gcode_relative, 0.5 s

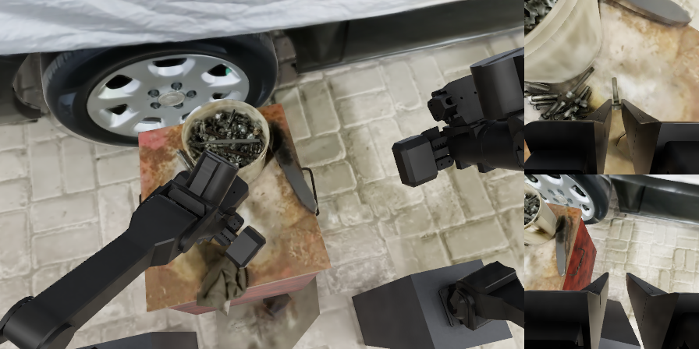R 242 -258 206, 49 9 -87, 18 -98 0, 20. L 237 70 42, 24 -30 -92, -81 -59 -2, 8. Camera 32 48 759, 35 -8 -93, -21 -98 0

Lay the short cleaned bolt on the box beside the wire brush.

T2 G91 G1 X-73.7 Y-74.4 Z-6.7 A0.3 B0.3 C-32.5 S0.0
